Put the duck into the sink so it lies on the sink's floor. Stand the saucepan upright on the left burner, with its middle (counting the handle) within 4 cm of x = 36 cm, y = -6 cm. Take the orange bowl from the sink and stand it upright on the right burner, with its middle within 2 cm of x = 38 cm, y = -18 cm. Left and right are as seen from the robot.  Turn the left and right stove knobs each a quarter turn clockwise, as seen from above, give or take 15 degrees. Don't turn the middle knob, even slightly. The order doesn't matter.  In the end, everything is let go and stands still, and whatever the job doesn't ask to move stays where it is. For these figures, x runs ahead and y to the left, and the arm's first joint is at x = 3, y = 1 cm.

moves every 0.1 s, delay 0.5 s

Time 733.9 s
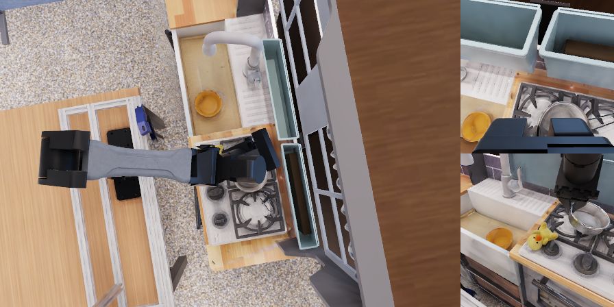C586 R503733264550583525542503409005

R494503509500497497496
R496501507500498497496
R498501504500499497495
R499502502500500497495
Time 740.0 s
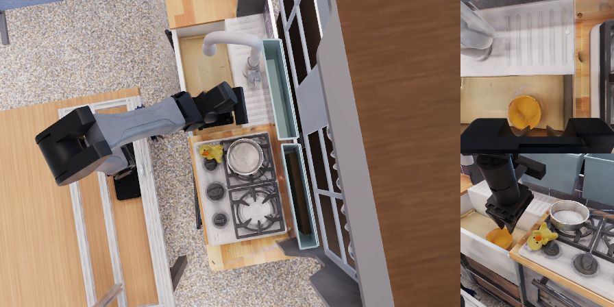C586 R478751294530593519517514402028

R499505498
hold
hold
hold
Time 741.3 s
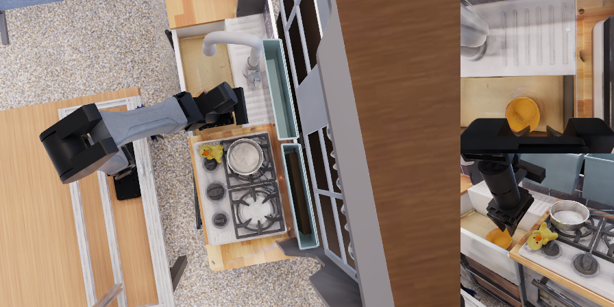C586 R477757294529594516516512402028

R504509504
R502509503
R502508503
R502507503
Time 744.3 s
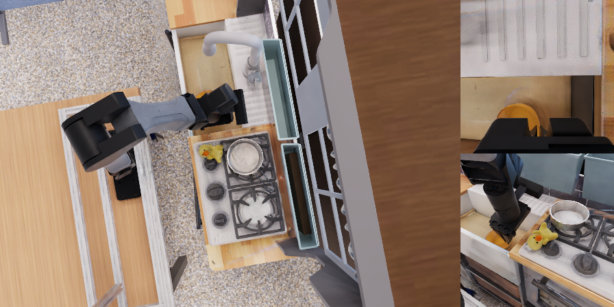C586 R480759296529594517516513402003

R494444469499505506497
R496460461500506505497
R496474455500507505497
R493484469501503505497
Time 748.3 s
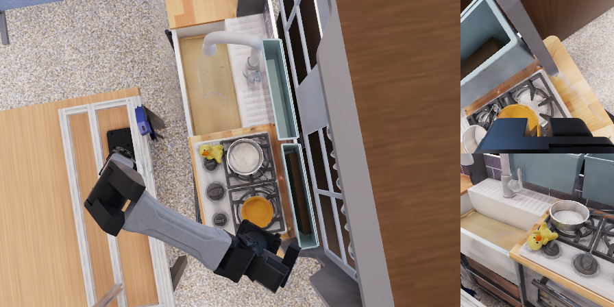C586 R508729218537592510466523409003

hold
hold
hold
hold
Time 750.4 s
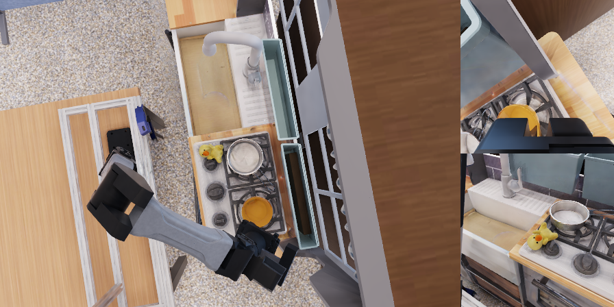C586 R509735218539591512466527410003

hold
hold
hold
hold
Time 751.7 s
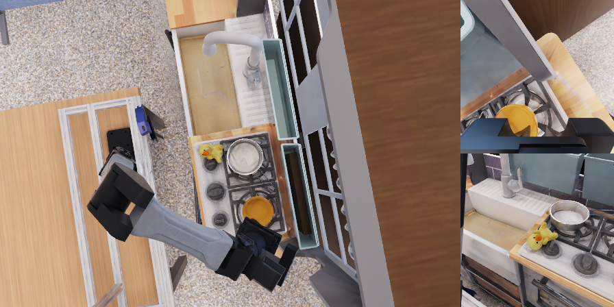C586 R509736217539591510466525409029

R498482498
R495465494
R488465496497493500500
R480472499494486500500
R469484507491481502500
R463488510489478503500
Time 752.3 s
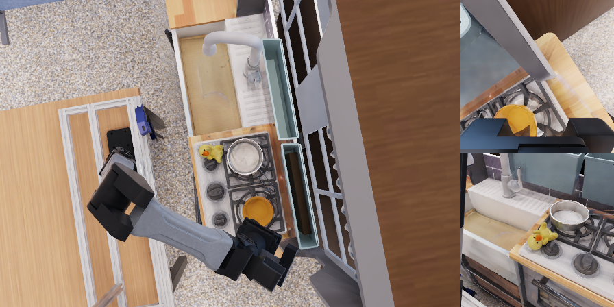C586 R508736217539592510465525409028

R462490510488476502500
R464490507487475502500
R469492506486474501500
R472494506486474501500
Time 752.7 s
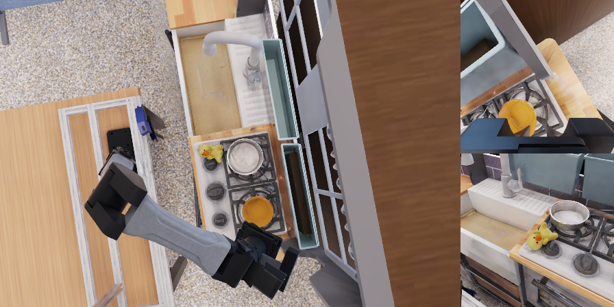C586 R504729216537592510474520406028

R479500504489480501500
R485504501492487500500
R491506498495492499500
R495505497496495497500
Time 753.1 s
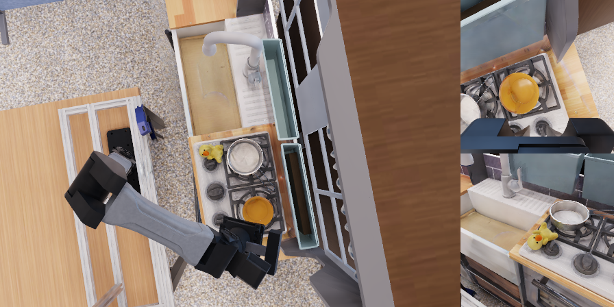C586 R495728218533594508492512401028

R498501496496496496500
R500499496496496495500
R500498496496497495500
R499499496496498495500
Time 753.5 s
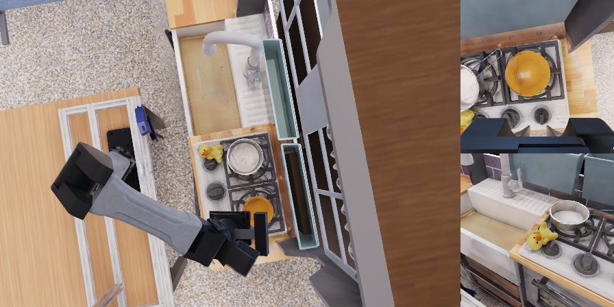C586 R488732220529595508506506400028

R499498496496498496500
R500496496496498496500
R502493495497498496500
R502492495497498496500
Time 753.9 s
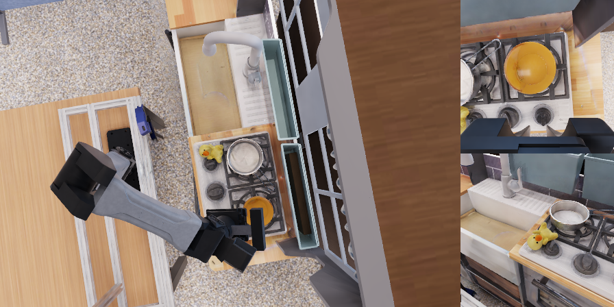C586 R487735221528596508509506401028

R501492496497499496500
R501492496497499496500
R501493497498499497500
R501495498
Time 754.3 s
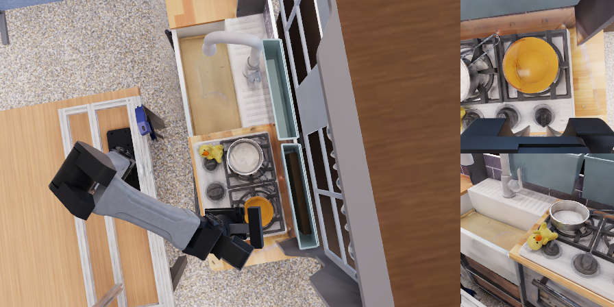C586 R486736221529595508510505401028

hold
hold
hold
R500504500
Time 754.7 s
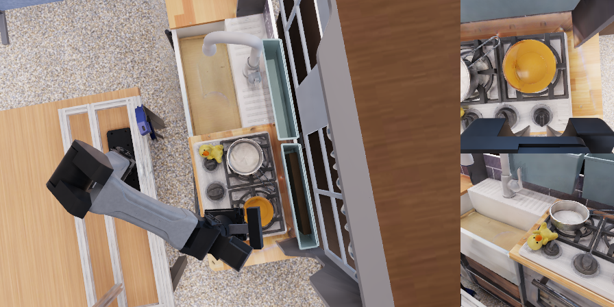C586 R487735220532595506510503401028

R500507500
R500510499
R500510500
R500511501
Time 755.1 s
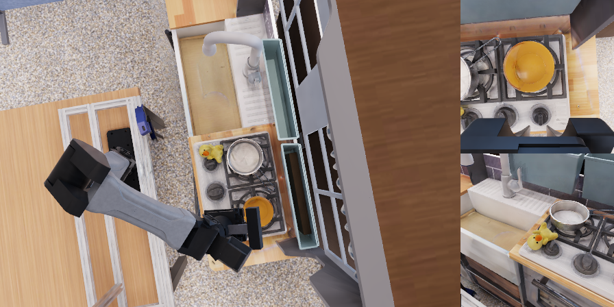C586 R487735220532595505511502401028

R500513501
R499516501
R499516501
R499514501
R500511501
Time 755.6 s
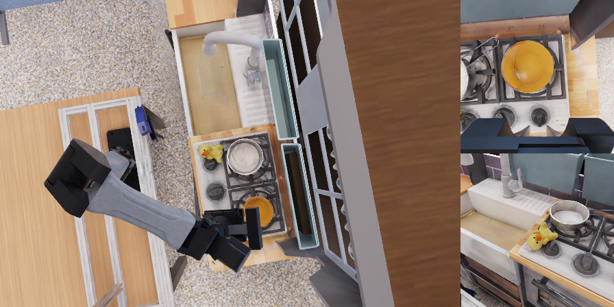C586 R487735219533594505511501401028

R499510501
R498510502
R498510502
R498510502
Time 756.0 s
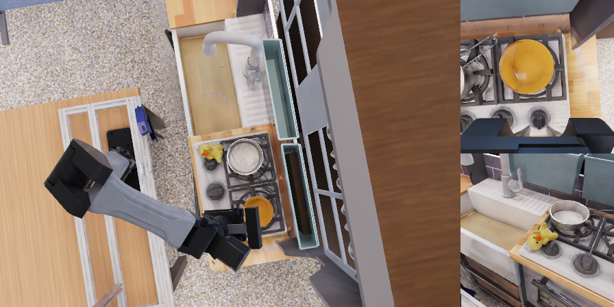C586 R487737219534594504511501401028

R497508502
R498505502
hold
hold
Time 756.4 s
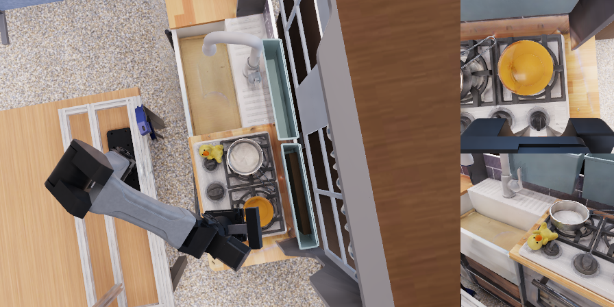C586 R488738219534594504511501401028

hold
R501500501500500500472
R501500501500500500472
R500500500500500500486
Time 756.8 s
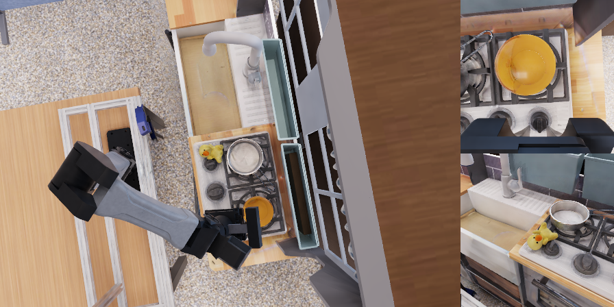C586 R487740219532595506511502401028

R500500502501500500494
R500500502501500500494
R500500502501500500494
hold
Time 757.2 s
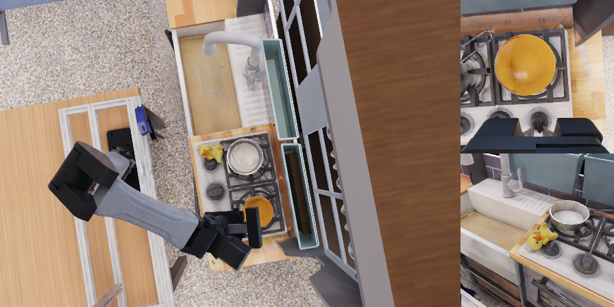C586 R487740219532595505511501401006

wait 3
R500500501500513500494
R500500501500526500494
R500500500500541500494
R499500499499551500494
R499500499499557500494
R499500498498560500494
R499500498498562500494
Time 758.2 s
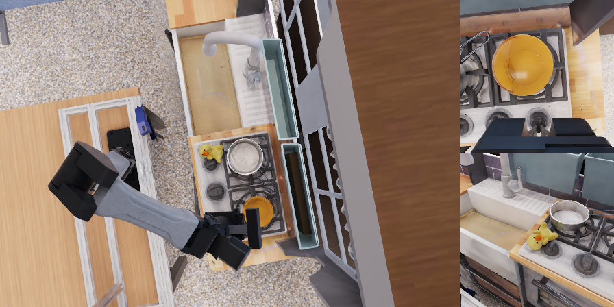C586 R487740219532595502498503400006

R498500497497563501494
R497500497497564501494
R497499496498564501494
R497500496498555502494
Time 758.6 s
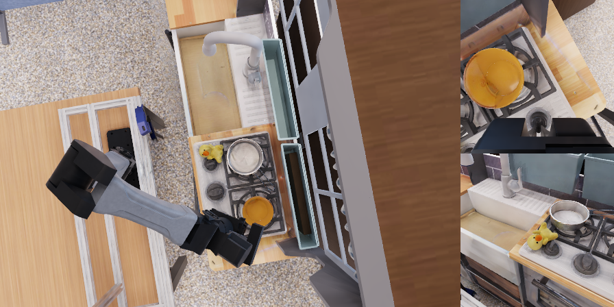C586 R487740219528595486449502414006

R496500497498547502494
R496500497497531502494
R495500497497519502494
R495500497497510503494
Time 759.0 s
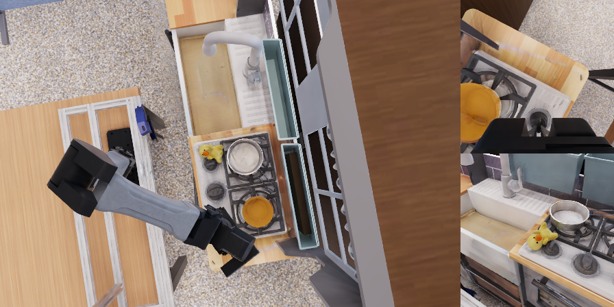C586 R487740219517595474413502451006

R495500497498506503494
R495499497498503503494
R495500497498502504494
R495500497498501504494
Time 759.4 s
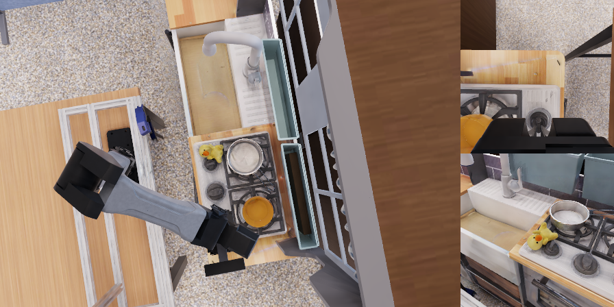C586 R487740219507595470401502486006

R495499497498500503494
R495500497498500502494
R495500497
R496500497
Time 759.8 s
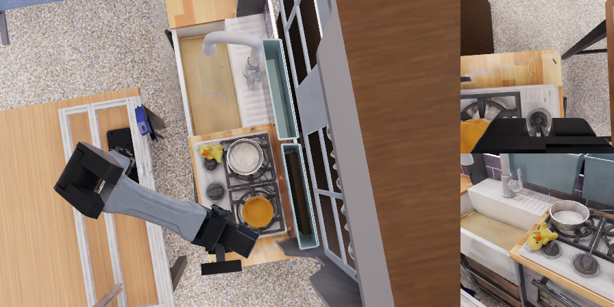C586 R487740219506595469401502489006

R496499497
R496500498
R497500499
R497500499
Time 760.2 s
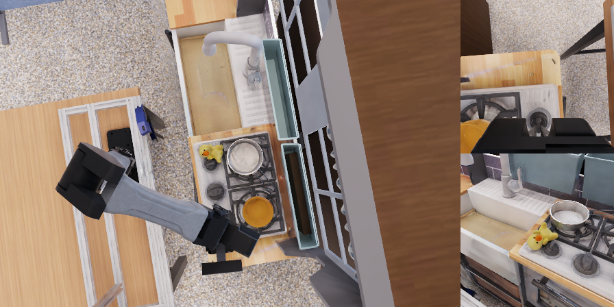C586 R487740219504595469401501489006

R497500499
R497500499
R497500499
R497500499
R497500499
R497500499
R497500499
R497500499499500501540
R498500499499500501540
R500499499500500500540
R510497502502500496522
R517498504504499493505
R517498504504499493500
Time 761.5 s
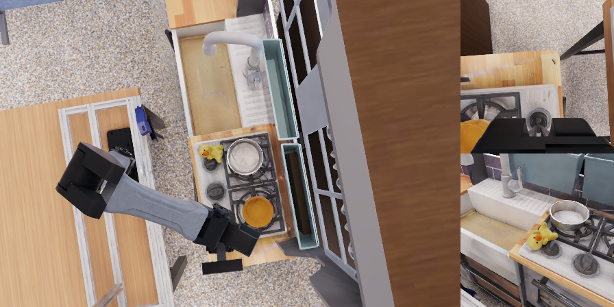C586 R485740218501594467401497489023

R517498504504499493500
R515498502502500494500
R511498501501500495500
R506500500
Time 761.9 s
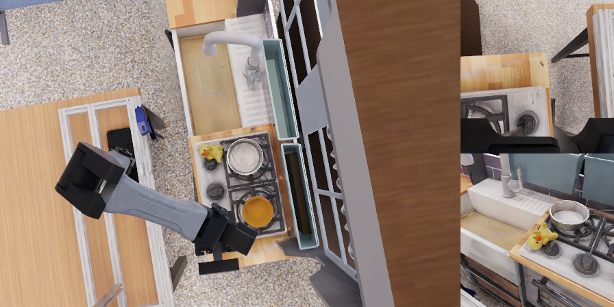C586 R482740218497594465401493489054

R502488501500500499500
R500476502500499501500
R496468516499486501500
R489465532499474501500
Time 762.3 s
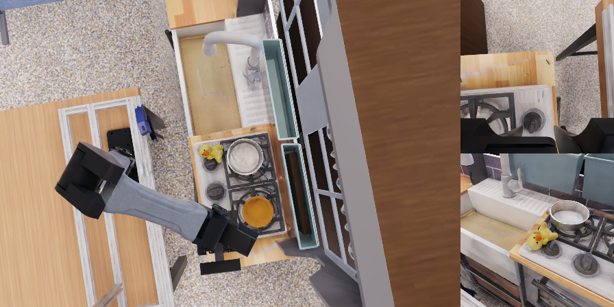C586 R485740218503595468401499489054

R479476555499461502500
R473488568498453503500
R468502574498449504500
R470507572497448504500
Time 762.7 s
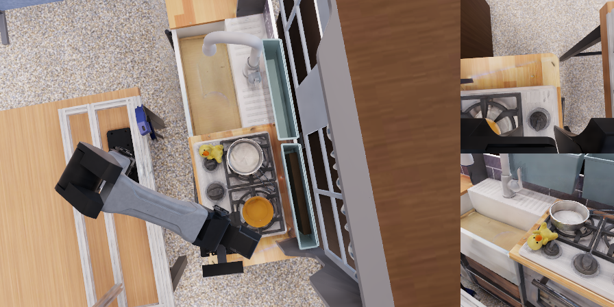C586 R488734219508594467401502483054

R475505568496449501500
R479503566496449499500
R482502553496458498500
R484503541497466499500
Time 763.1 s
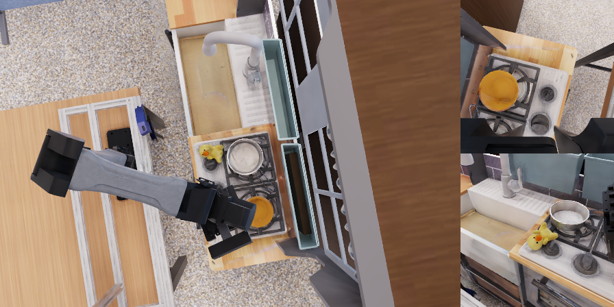C586 R484728238522593472416503445054

R489504520497481500500
R492504505497491500500
R494504497498497500500
R494504496
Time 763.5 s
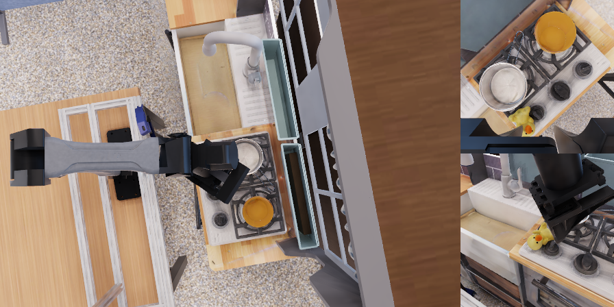C586 R478729262535593486458502409054

R493503496
R493503496
R494502496
R497501497
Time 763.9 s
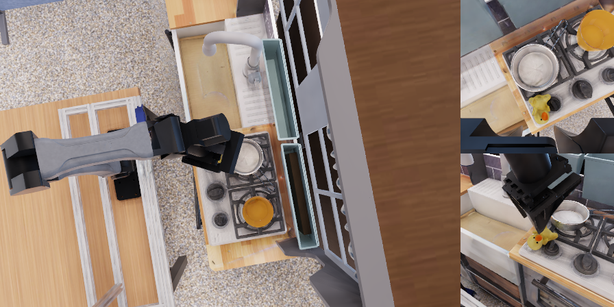C586 R477729268537592491473502404054

R498501498
R498501498
R499501498
R499500498
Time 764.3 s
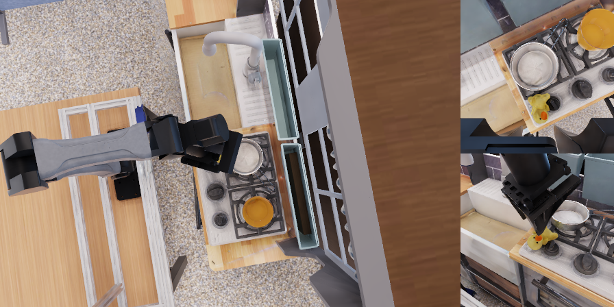C586 R476729267538592491474502404054

hold
hold
R500510499
R500517500
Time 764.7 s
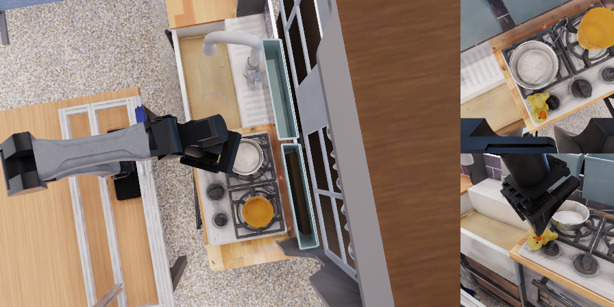C586 R476730267538592491474501403054

R501522501
R504518502
R508515503
R509512503
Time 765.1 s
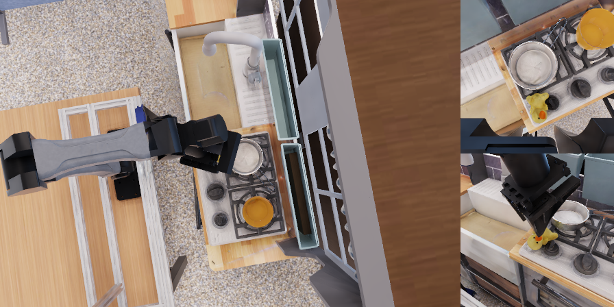C586 R475730267538592490474501404054

R508511503
R507511503
R506511502
R505512502
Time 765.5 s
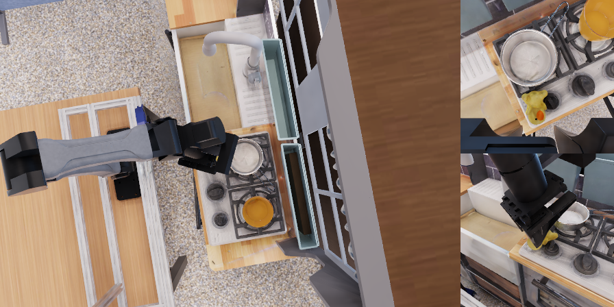C586 R474736266536593490474499404054

R505509502
R505506502
R506503502
R505503502
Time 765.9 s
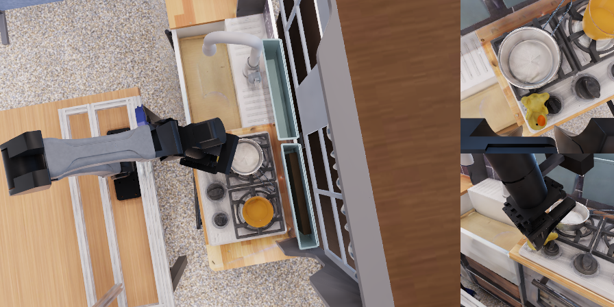C586 R474739266537592490474500404054

R504503502
R503503502
R502502502
R502501501
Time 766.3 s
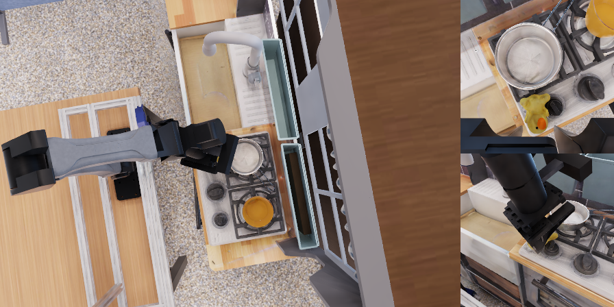C586 R475741267537592490474500404054

hold
hold
hold
hold
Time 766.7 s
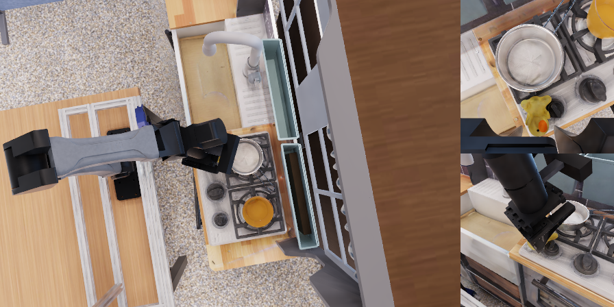C586 R475741267537592490474500404054

R499500501500500500460
R499500501500500500460
R500500500500500500460
R500500500500500500477
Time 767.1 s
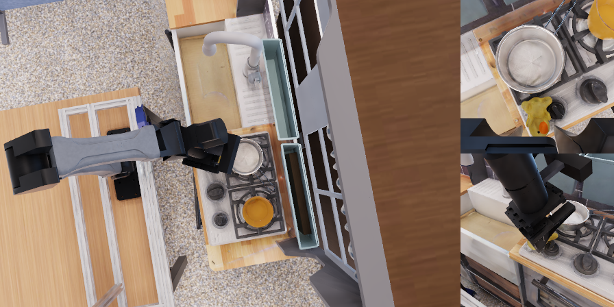C586 R476742267538592490474500404054

R500500500500500500478
R499500500500500500478
hold
hold
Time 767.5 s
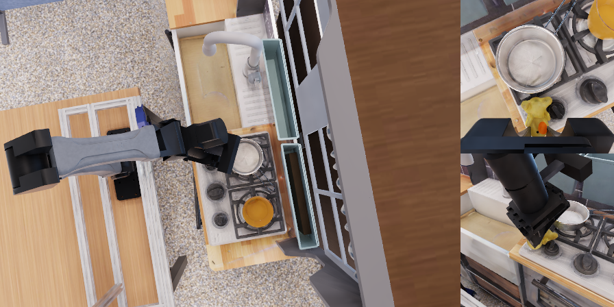C586 R476742267538592490474500404022

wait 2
R498482504
R496463509
R497462519500491500490
R501469527500483499490
R497486532500478502490
R494496535499475504490
R498500537499473504490
